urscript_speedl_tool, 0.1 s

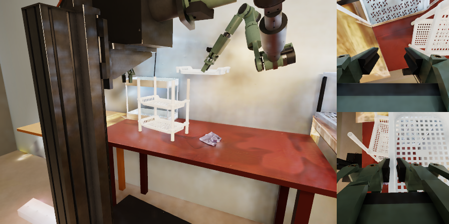R 202 33 1103, -47 85 26, 48 -1 88, 13. L -274 123 1318, 3 100 -2, 79 -4 -61, 51. Camera 429, 0 24 97, 100 -1 0

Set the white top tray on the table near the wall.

speedl(in_tool([-0.216, 0.133, -0.088, 0.08, -0.04, -0.08]), a=5) # right
rq_move(255) # right
speedl(in_tool([0.059, 0.082, -0.049, -0.28, 0.57, 0.83]), a=5) # left
rq_move(92) # left
